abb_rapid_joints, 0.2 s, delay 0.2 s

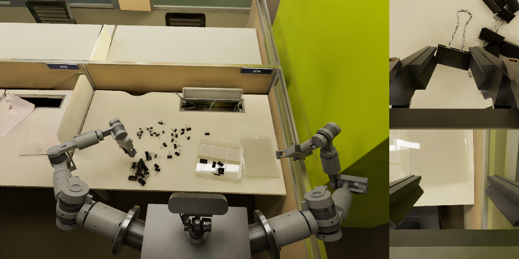R joints 128 -43 -79 -114 65 134 43, 402 -478 272, 24 3 -97, -4 -100 -4, 74. L joints 37 47 -27 -87 -69 81 -25, 489 436 81, 0 0 -100, -50 -87 0, 40. Camera -178 8 1437, 54 1 -84, 4 -100 1
T_ROB_R: MoveAbsJ [128.4,-42.9,-78.6,-114.3,65.4,134.4,42.7], vmax, fine, tool0;
T_ROB_R: g_MoveTo 74.2;
T_ROB_L: MoveAbsJ [36.9,46.6,-26.8,-87.1,-69.0,81.1,-25.4], vmax, fine, tool0;
T_ROB_L: g_MoveTo 40.3;

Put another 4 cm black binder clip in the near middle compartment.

T_ROB_L: MoveAbsJ [36.2,47.2,-26.7,-87.6,-68.9,81.9,-25.3], vmax, fine, tool0;
T_ROB_L: g_MoveTo 29.4;
